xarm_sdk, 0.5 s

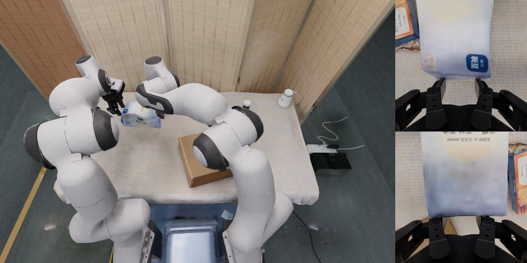R 555 139 231, -1 0 -100, 99 -13 -1, 45. L 577 365 225, 0 -19 -98, -99 10 -2, 45. Camera -157 -24 1125, 55 -2 -83, 0 -100 2
right.set_servo_cartesian([555.2, 139.2, 230.6, -179.3, 0.4, 82.6])
right.set_gripper_position(449)
left.set_servo_cartesian([576.6, 364.6, 224.9, -178.7, -10.9, -95.9])
left.set_gripper_position(451)

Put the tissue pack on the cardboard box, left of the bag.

right.set_servo_cartesian([475.5, 92.4, 239.5, -180.1, -3.0, 64.7])
right.set_gripper_position(450)
left.set_servo_cartesian([565.2, 279.7, 238.7, -180.4, -11.2, -115.2])
left.set_gripper_position(450)
